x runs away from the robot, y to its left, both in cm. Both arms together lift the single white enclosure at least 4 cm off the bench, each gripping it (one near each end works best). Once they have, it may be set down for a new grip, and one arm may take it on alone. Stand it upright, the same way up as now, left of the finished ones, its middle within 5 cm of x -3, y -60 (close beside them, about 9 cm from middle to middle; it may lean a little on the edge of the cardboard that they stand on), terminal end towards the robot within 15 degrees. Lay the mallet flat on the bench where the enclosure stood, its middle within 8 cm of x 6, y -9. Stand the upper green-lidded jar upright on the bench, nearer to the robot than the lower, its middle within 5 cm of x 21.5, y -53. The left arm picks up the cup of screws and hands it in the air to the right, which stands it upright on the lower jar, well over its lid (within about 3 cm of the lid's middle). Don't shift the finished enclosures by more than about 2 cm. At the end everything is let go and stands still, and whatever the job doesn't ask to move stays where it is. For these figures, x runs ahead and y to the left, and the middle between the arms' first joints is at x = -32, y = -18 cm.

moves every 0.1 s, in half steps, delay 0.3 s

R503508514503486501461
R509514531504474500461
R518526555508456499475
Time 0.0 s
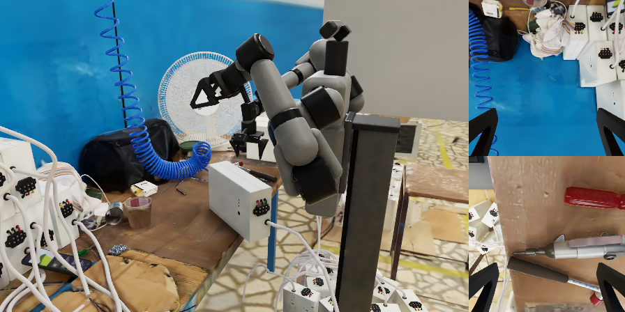C520 R513627586501600500408501538090e583538617 L476551486428561532460501408089e536574417

R519530577514446503495
R525536587516436502500e533466486
R526540589516430502500e526474489
R517534595517426504500
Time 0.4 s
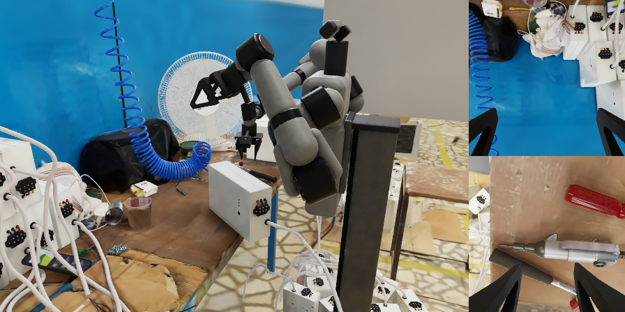C520 R514631593498600503400497508050e587535616 L476551486428561532460501408089e536574417

R515532593518426506500
R521534582514436503500
R525534570512444502500
R517526551507458501500
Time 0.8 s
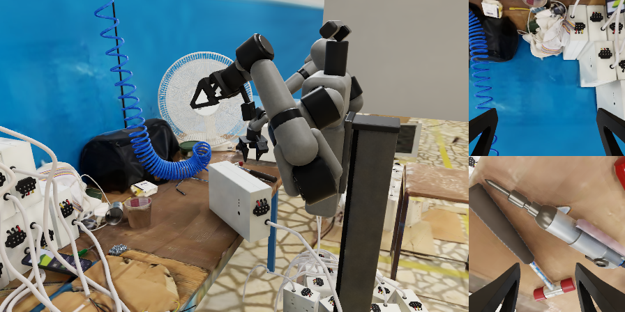C520 R517638607492599510408496461050e590532615 L476551486428561532460501408089e536574417

R511518537506470500500
R505510517504486500500
R503504507
hold
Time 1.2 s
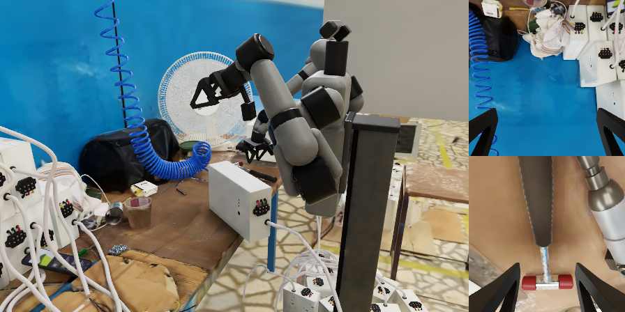C520 R520644620485598514428499430050e590533615 L476551486428561532460501408089e536574417

hold
hold
hold
hold
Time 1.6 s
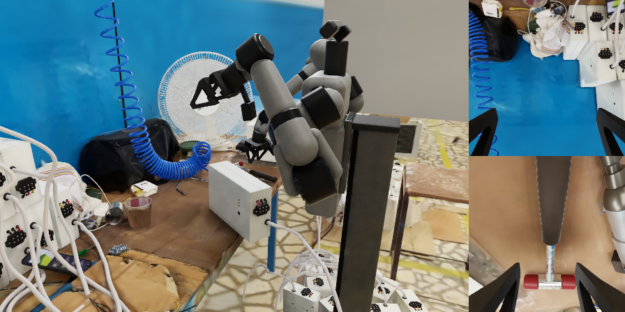C520 R520644622484598514431500428050e590534615 L476551486428561532460501408089e536574417

R501524493
R499544487
R501558487
R504562490
R503548497
R503536497
R499518498
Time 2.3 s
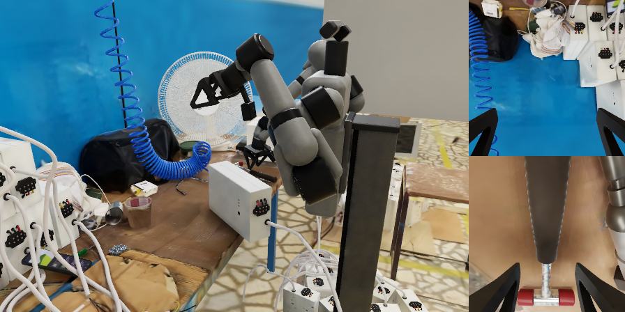C520 R520652620484598514431500428050e588538616 L476551486428561532460501408089e536574417

R500506500
R498500501
hold
hold
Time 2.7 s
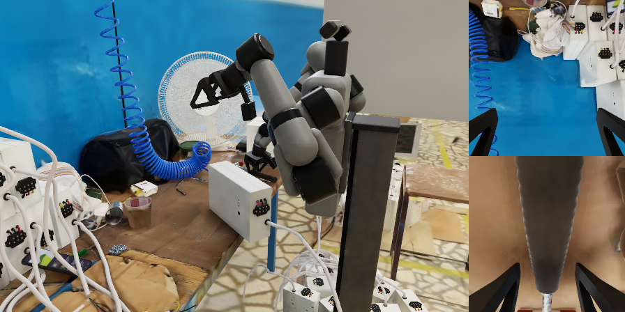C520 R521658620485598514431500427050e585542617 L476551486428561532460501408089e536574417

R498500501500502500460
R499500503500502500460
R499500503500500500465
R501500502500500500477
R500500500500500500477
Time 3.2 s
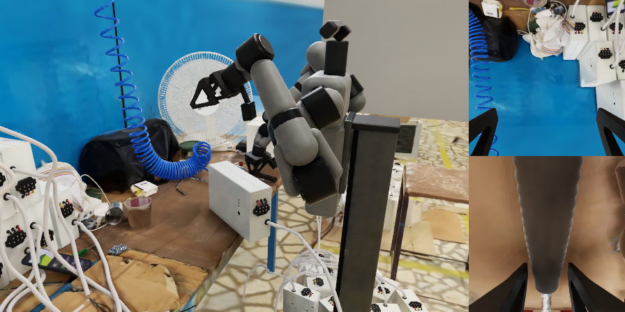C520 R520658620485598514431500428025e585542617 L476551486428561532460501408089e536574417

R500500500500500500477
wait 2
R498488501
R500478500
R501446502
R497416499
R487402484503488501490
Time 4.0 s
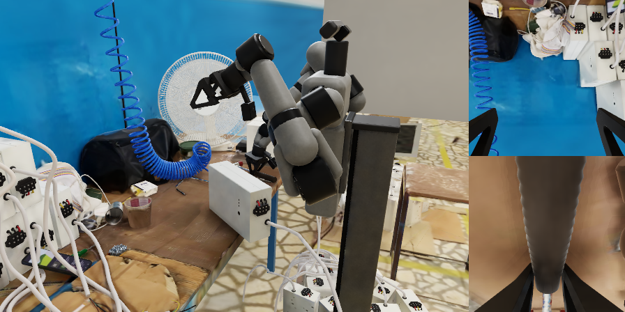C520 R520658620485598514431500427025e586541617 L476551486428561532460501408089e536574417

R482406456503476501490
R473436407501456502490
R466460386501446502490
R463488379503440501490
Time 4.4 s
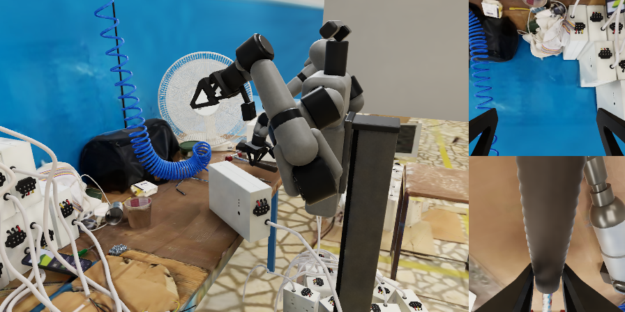C520 R519644616484598512436499424025e589534615 L476551486428561532460501408089e536574417

R449496367501436502490
R442512370501436502490
R437524374501438502490
R442544392499448503490
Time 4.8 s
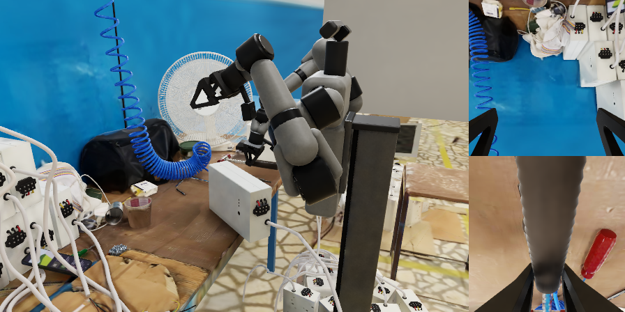C520 R514639594481598506467499406025e585534615 L476551486428561532460501408089e536574417

R455560412498458501490
R479568450498476501490
R489566474498490501490
R499548492
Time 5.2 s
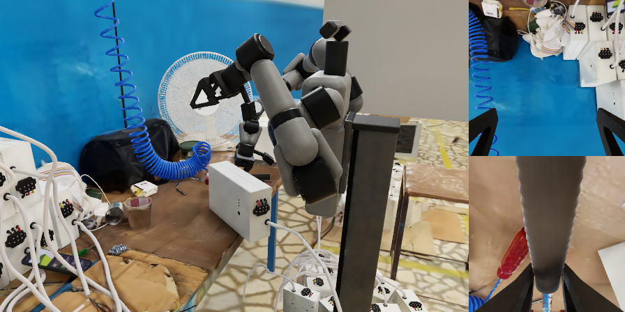C520 R503645572479598499506500400025e569545615 L476551486428561532460501408089e536574417

R501534502
R497510493
R496502491
R498498496
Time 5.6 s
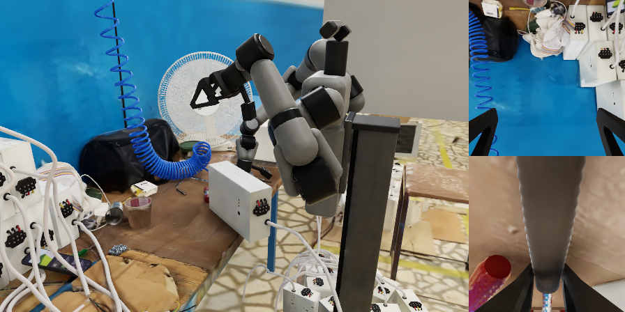C520 R502658569481598497513500401025e563554614 L476551486428561532460501408089e536574417

hold
R498498496
R498498496
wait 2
R497494499500500500540 L490516491510494492460
R497488499500500500540 L482532482518488482460
R500468500500500500540 L467558466534476467464
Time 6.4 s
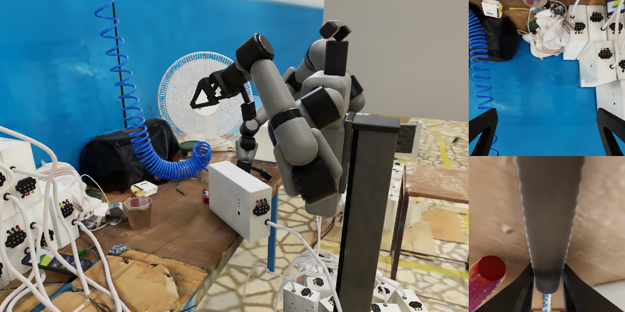C520 R502658568480598497514500401025e562555613 L476551486428561532460501408089e537575417

R501450502500500500540 L457572459543470458485e558534500
R496424528494520502526 L450580453550464453500e561530501
R498412559488540503514 L451586455552464453500
R497430592478564505500 L448588459551462451500
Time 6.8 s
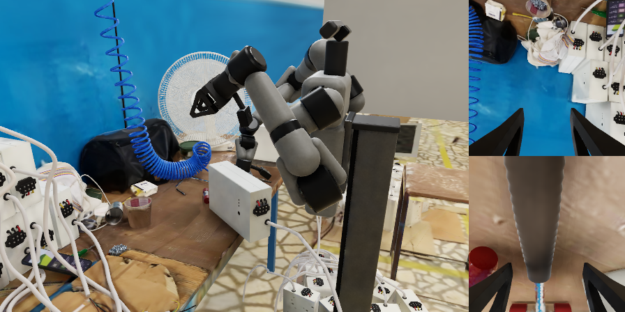C520 R501653564479598494515497401077e564551614 L470560481435568536475526407039e542580418

R495456608472578505500 L446582459552460453500
R502474614468584502500 L447580466550458453500
R509480611466586501500 L447580470550458453500e503534514
R506478608464584502500 L446578479548456454500e494538518
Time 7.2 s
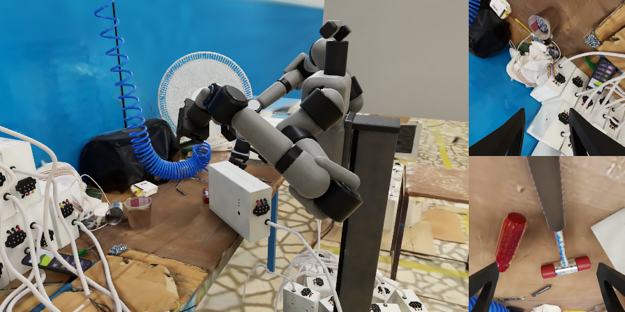C520 R498639575473596489485485402090e573542616 L461575474448573544508556418039e549585418

R504478609465584504500 L443568482546454455500
R500480604465584504500 L441558494543452458500
R499484598463582505500 L441562505543450456500
R495488593460580508500 L445556523541450457500e472514510
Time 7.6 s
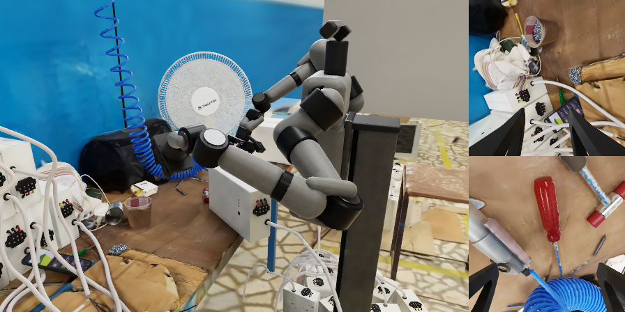C520 R496633598461590483431459440090e585536616 L449594469459572556557568454039e549591420

R492490590459578510500 L443550534537450459500e461510510
R489496583455576512500 L442536559532446461500
R486498577454576515500 L442532569528442458500
R483502568453574517500 L446524596522444459500
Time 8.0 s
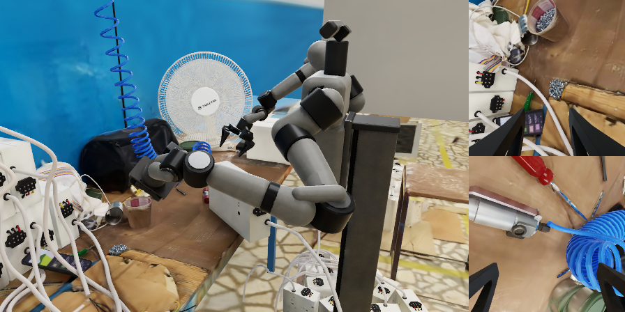C520 R493629616446583484416445499090e589536616 L438609472460568561586551499039e543592422

R480506562452572520500 L441512602516444461500
R473512555451570522500 L438502608514444462500
R467518546450568525500 L431494604517440463500
R462524533448566530500 L435512589516450470500
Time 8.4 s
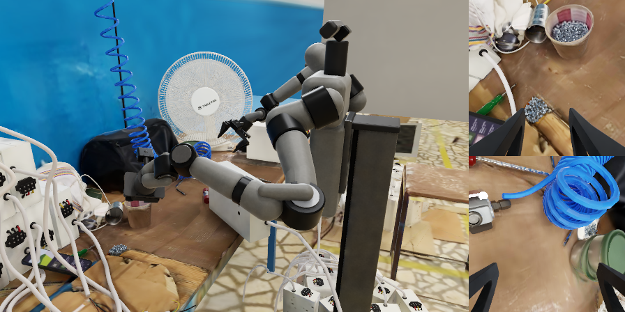C520 R489627629431572490435444552090e589538617 L429619486459572556590520540039e530592426

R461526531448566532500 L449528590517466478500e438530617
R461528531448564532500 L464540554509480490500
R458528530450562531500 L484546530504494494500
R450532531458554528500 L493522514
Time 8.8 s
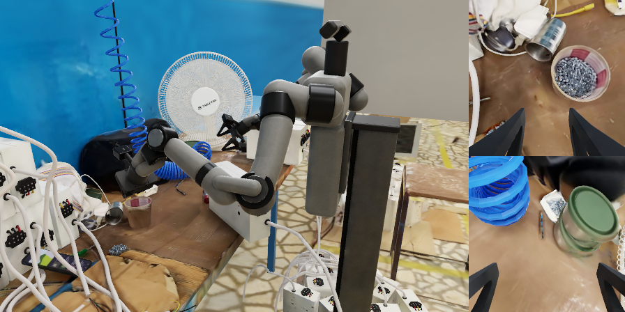C520 R480630641416554509488465593090e585549619 L417625506458578547569493572039e509595445

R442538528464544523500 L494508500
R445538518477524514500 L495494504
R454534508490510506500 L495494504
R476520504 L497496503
